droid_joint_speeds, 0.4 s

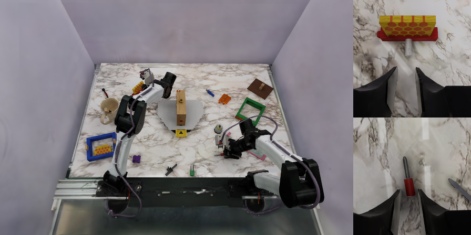R joints 8 68 28 -42 -37 -77, 160 -204 18, 2 61 -79, 100 -3 0, 26. L joints -25 135 106 -40 -57 -65, 514 204 48, 54 68 -50, 78 -62 0, 27. Camera -162 46 951, 50 -1 -87, -1 -100 1

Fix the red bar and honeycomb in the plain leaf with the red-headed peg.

[0.00, 0.08, 0.05, -0.07, -0.02, -0.17, 0.67, 0.00, 0.00, 0.00, 0.00, 0.00, 0.00, 0.66]
